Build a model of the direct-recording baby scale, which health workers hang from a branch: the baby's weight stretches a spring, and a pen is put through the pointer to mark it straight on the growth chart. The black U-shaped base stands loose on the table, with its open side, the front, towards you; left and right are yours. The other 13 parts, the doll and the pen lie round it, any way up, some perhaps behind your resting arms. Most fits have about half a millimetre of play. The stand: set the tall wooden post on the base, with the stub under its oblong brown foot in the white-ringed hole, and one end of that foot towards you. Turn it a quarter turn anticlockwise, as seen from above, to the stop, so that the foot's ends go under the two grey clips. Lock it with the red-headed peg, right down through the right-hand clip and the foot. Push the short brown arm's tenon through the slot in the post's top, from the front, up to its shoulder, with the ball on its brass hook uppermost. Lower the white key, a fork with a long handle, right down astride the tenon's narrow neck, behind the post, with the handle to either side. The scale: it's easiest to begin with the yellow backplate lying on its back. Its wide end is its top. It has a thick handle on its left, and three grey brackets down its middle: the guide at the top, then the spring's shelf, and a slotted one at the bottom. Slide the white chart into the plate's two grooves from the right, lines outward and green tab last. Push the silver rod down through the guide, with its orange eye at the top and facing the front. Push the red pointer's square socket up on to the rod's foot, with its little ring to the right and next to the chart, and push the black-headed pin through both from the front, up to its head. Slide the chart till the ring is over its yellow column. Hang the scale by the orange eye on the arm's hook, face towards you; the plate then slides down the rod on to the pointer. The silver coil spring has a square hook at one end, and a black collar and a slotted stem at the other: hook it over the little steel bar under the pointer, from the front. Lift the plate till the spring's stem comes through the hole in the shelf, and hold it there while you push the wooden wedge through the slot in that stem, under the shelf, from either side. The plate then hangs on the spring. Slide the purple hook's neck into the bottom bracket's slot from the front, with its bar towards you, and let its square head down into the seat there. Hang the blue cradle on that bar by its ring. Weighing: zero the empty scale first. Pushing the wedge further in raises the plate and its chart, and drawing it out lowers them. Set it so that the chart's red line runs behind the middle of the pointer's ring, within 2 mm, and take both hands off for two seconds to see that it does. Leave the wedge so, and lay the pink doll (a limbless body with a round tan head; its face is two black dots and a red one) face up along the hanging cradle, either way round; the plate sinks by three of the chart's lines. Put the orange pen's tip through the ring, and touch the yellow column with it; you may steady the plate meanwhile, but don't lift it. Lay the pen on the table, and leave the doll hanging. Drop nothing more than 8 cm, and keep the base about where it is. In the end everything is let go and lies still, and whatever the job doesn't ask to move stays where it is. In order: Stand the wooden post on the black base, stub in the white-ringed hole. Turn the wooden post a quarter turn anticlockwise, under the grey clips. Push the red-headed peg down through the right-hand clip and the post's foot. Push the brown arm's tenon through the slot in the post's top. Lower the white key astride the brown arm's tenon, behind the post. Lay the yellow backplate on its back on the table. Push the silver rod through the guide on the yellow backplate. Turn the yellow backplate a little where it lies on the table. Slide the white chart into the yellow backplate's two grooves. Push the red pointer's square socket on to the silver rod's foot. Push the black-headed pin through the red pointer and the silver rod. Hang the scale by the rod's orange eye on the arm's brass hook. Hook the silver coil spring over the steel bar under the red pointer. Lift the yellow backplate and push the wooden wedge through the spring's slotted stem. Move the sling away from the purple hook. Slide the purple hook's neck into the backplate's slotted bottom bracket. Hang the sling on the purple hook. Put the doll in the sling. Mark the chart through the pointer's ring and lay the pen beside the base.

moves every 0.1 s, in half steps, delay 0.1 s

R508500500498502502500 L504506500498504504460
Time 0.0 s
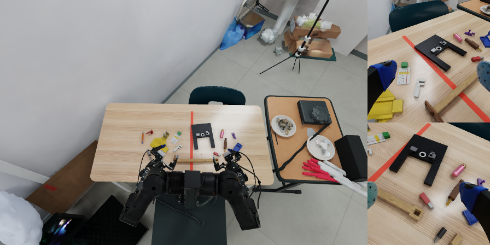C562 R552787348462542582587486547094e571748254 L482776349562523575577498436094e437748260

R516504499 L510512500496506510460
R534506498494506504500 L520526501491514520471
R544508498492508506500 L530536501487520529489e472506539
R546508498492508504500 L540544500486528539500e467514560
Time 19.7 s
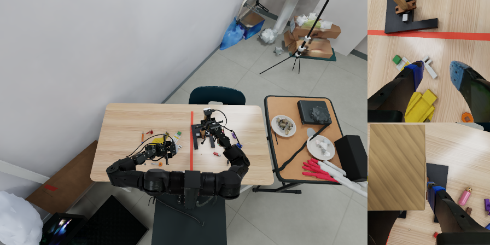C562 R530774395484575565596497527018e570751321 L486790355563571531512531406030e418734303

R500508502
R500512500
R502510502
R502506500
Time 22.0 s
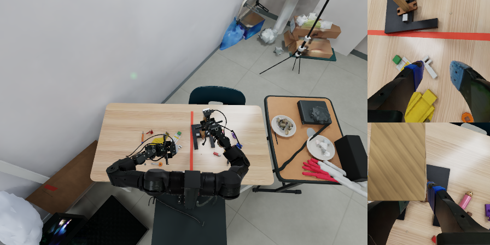C562 R529775395475573563591496541018e571751320 L486790355563571531512531406030e418734303

R502500500498466502490
R502500500498466500490
R500500500498468500490
R500500500500468500490
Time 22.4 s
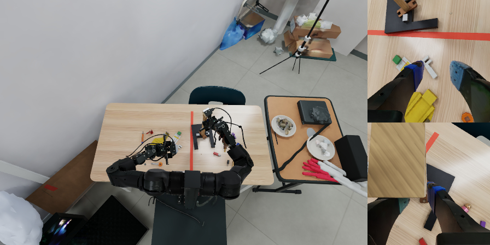C562 R529775395462573556580496559018e574748320 L486790355563571531512531406030e418734303

R502500498500466500490
R500500500500466500490
R500500500498466500490
R500500500500464500490
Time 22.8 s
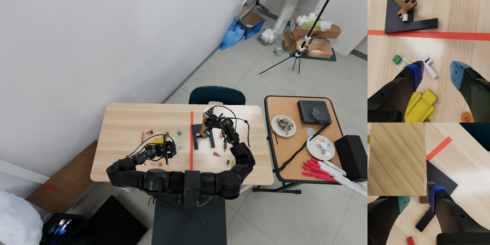C562 R530775395449573546565497576018e575745322 L486790355563571531512531406030e418734303

R496500496500460498490
R492498496500476498521
R492498496500492498521
R492496498502498500516
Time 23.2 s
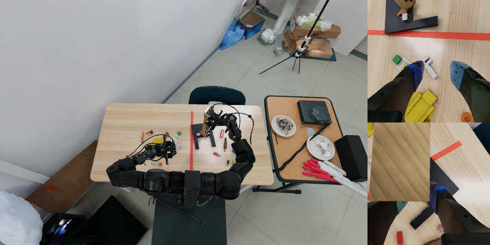C562 R530776394444575536551497586036e575743324 L486790355563571531512531406030e418734303

R494488504
R494486504
R492486504
R494488504
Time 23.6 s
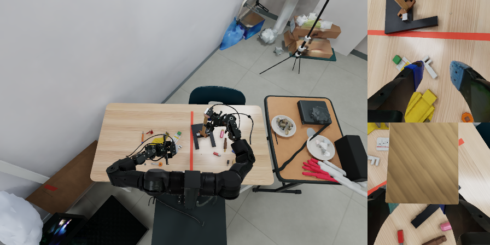C562 R530776394444574536551497586038e575744324 L486790355563571531512531406030e418734303

R498492504502514502500
R500494504500528502500
R500500498500532500500
R502502498500534498500
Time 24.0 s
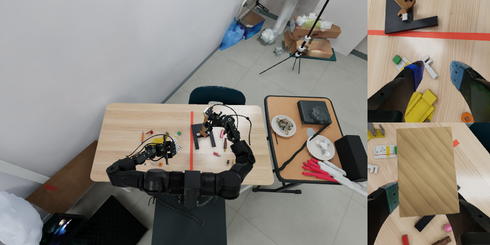C562 R529776395451574546566497575038e575745322 L486790355563571531512531406030e418734303

R500498498500534500500e505508488
R500498498500534500500e502508490
R500500498500532498500
R498504496500532500500
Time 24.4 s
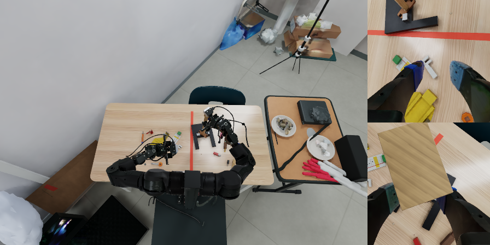C562 R531775396464574557582496557038e575747320 L486790355563571531512531406030e418734303

R496502496500532502500
R496502494498534500500
R496500496500534500500
R492502496500532500500
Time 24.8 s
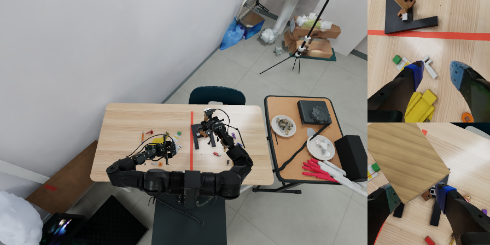C562 R531775396479574565594496534038e573749320 L486790355563571531512531406030e418734303

R494504496498516500462
R494502496498502500462
R496502496500498500476
R498502498500498500476
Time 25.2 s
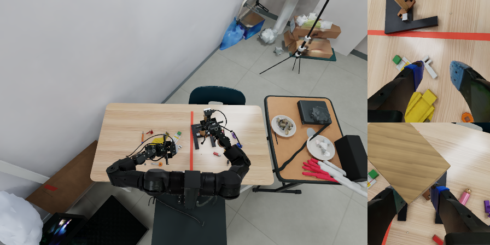C562 R531775395485574566596496526025e571750321 L486790355563571531512531406030e418734303

R498502498498498500476
R496502498
R498502498
R496502496
R496500498
hold
R498502496
R498502498
hold
R498500498500488500490
R498500498500478500490
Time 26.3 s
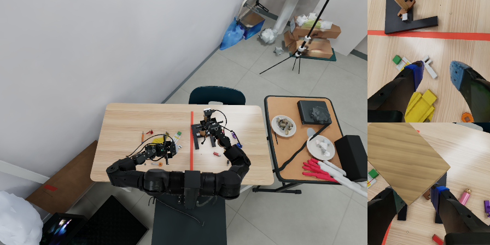C562 R531775395483574565595496530025e571750320 L486790355563571531512531406030e418734303

R498500500500472502490
R498500500502472502490
R498500500502472502490
R498500500500472500490
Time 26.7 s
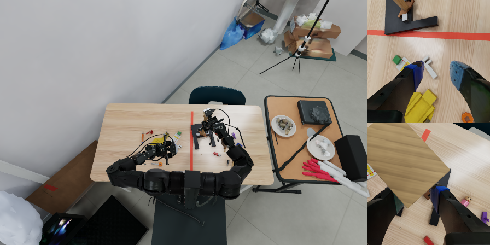C562 R531775395470574560587496548025e574748320 L486790355563571531512531406030e418734303

R498500500500472500490
R498500500500472500490
R498500500500472500490
R498500500500472500490
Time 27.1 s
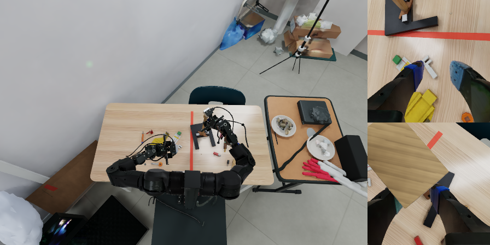C562 R530775395459574553576496565025e575746321 L486790355563571531512531406030e418734303

R498500500502472500490
R498500500502472502490
R498500500500472502490
R498500500500472502490
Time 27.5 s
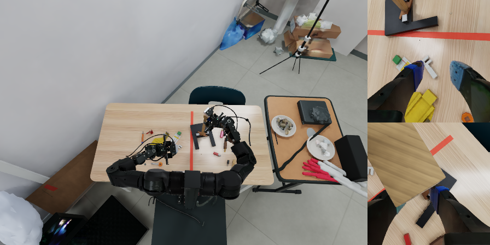C562 R531775395448575542559496581023e576744323 L486790355563571531512531406030e418734303

R496500500500484502490
R494500502
R494500500
R494500500
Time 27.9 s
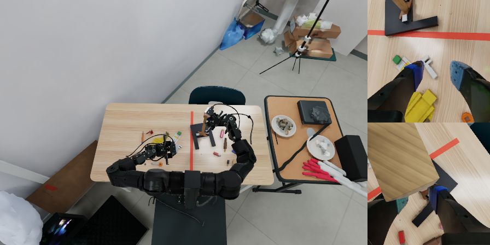C562 R531775395446575539555496583022e576743324 L486790355563571531512531406030e418734303

R494500500
R494500500
R494500500
R494500500
R494500500502490502490
R494500498500480502490
R494500498500474500490
R494500498500474502490
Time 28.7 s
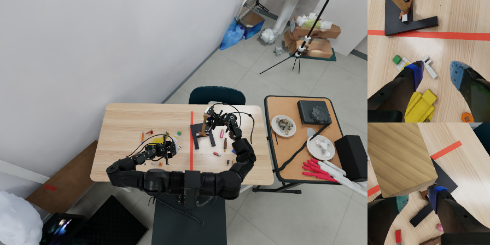C562 R530775395442574534546496589021e576738326 L486790355563571531512531406030e418734303

R498502496502478498490
R504502496502486496490
R506502496502494496490
R504500498
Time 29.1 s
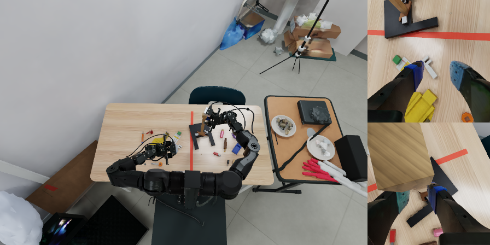C562 R530775395439574529538495592020e578726330 L486790355563571531512531406030e418734303

hold
hold
hold
hold
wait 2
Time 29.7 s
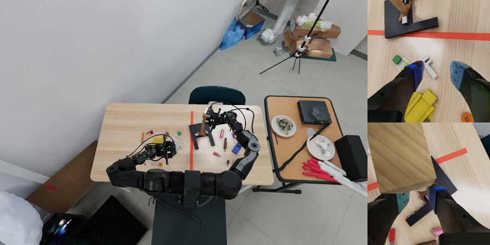C562 R530775395439574529538495592020e579725330 L486790355563571531512531406030e418734303

hold
R500498500500498500525
R500498500500498500525
R500498502500500500519
R506500506
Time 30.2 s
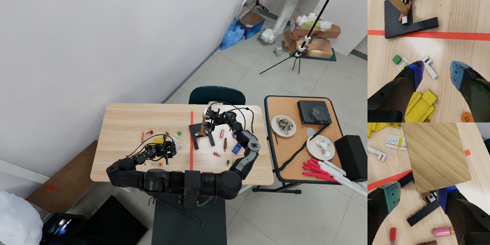C562 R529775394438574527535495594043e579725330 L486790355563571531512531406030e418734303

R508500506
R506500506
R504500506
R502500504500520500500
R500500502500536500500
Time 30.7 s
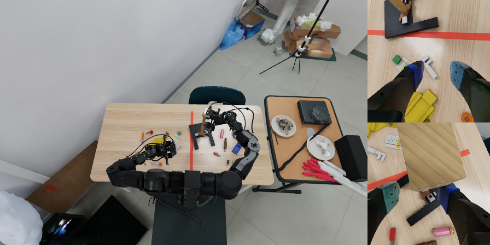C562 R529775395441574532542494591043e579726329 L486790355563571531512531406030e418734303

R494502492500536500500
R492500494500536500500e511532477
R492498496500536502500e505540480
R492498498500538504500
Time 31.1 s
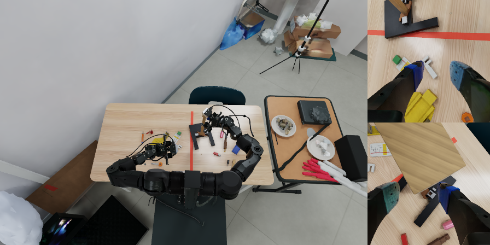C562 R529776395452574547565495575043e582729326 L486790355563571531512531406030e418734303

R494496500500538502500
R494498500500538500500
R494498500500538500500e484536497
R490498498500536500500e478542499
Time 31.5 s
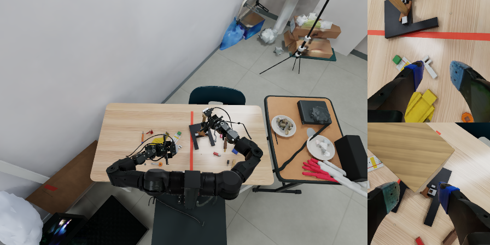C562 R529776395471575559587494550043e580734325 L486790355563571531512531406030e418734303

R490498498500538504500
R494496500502538502500
R496498498502538502500
R496500498500538500500
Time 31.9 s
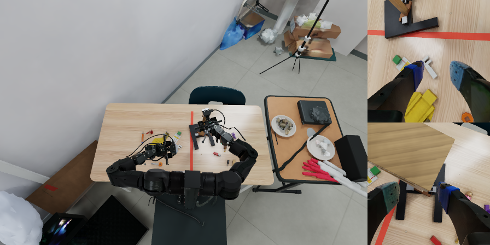C562 R529775396486574566597495526043e575740325 L486790355563571531512531406030e418734303

R496502498498538500500
R496500498500538500500e417596478
R498506494498542508500
R500506496496542506500
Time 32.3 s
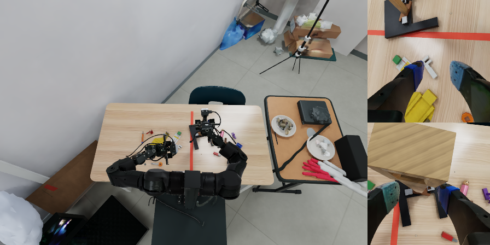C562 R529775395509573567600493495043e563751324 L486790355563571531512531406030e418734303

R498504498496518504500
R494506496498494504500
R504502500500492500500e489516484
R504498502e485512489
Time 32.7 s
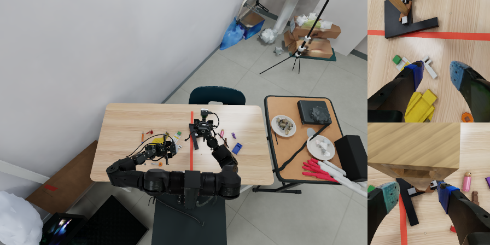C562 R529776395509574567600493494043e556756322 L486790355563571531512531406030e418734303

hold
hold
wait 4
R500500504
R500500510
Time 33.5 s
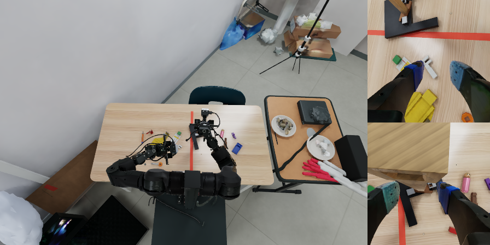C562 R529776395508574566600495494043e554757321 L486790355563571531512531406030e418734303

R500500508500500500460
R502498506500500500460e490504498
R500498504502500500472e492504496
R502498502502502500482
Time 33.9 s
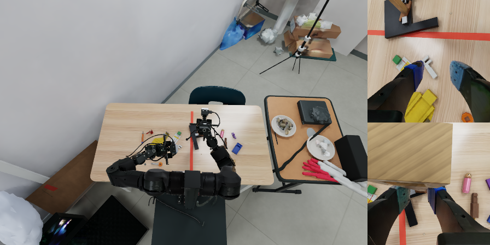C562 R528776396507575566600495494019e553758321 L486790355563571531512531406030e418734303

R502498502502502500482
R502498502502500500482
hold
hold
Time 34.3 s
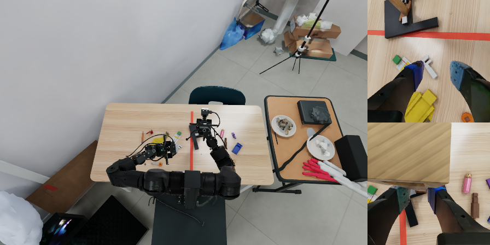C562 R528776396507575566600495494019e553758321 L486790355563571531512531406030e418734303

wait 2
R500502502
R502506500500500504490
R502506500500492502490
R502506498498484500490
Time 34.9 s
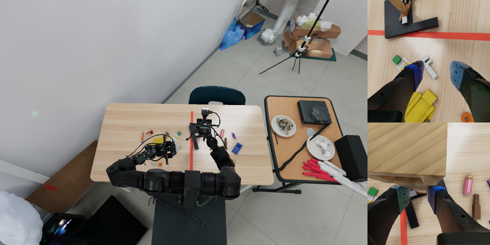C562 R529776397505574567600497496019e554758320 L486790355563571531512531406030e418734303

R502506498498478500490e508506490
R502506496498476500490e512504489
R500500500500500500490
R500500500500500500490
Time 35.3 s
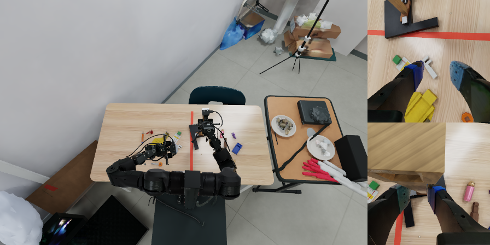C562 R529776397498574568600498506018e555759319 L486790355563571531512531406030e418734303

hold
hold
hold
hold
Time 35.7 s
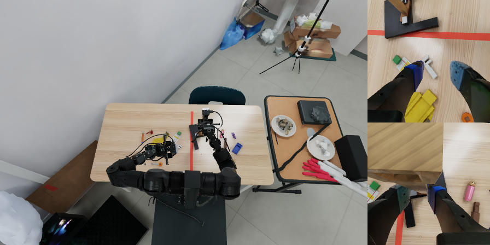C562 R528776397497574568600498507018e556759319 L486790355563571531512531406030e418734303

R500504494498496500490
R502506490498494500490
R502504492500490498490
R502504494500484500490
R502504496498480500490
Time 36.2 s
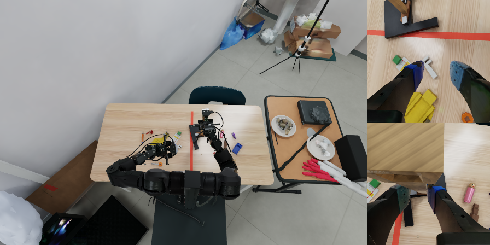C562 R528776396490573568598497517018e558759318 L486790355563571531512531406030e418734303

R502504496498482500490
R502504498498482500490
R502504498498482500490
R502502498498484500490
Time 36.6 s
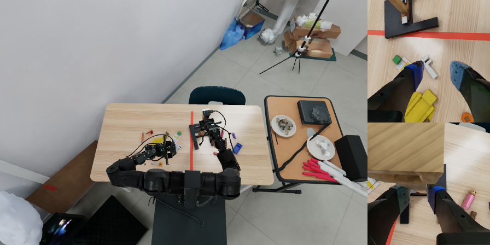C562 R528776396482573566596497529018e560759317 L486790355563571531512531406030e418734303

R500504498498486498490
R500504498498492498490
R500500500500500500490
hold
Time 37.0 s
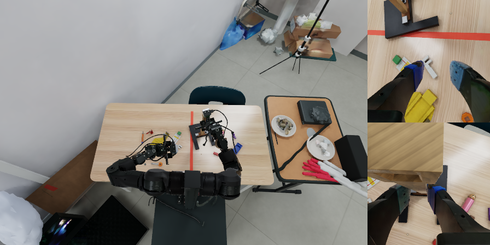C562 R529776396479573565594497533018e561758317 L486790355563571531512531406030e418734303

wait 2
R502500500500500500520
R502500500500500500520
R500502500500500500516
hold
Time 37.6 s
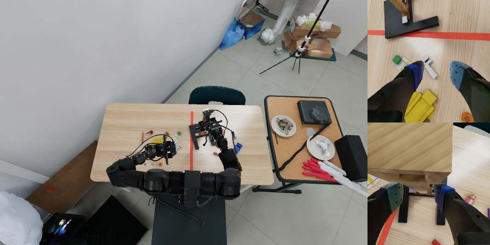C562 R529776396479572565594497534037e562758317 L486790355563571531512531406030e418734303

hold
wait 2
R502492492
R505484486
R511468467
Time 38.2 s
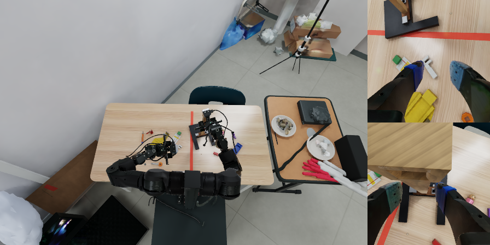C562 R529774395479572566594496535037e563758316 L486790355563571531512531406030e418734303

R516456455498500500500
R521496439483486487509
R529544425469472473509
R532578416458468464500e554474490
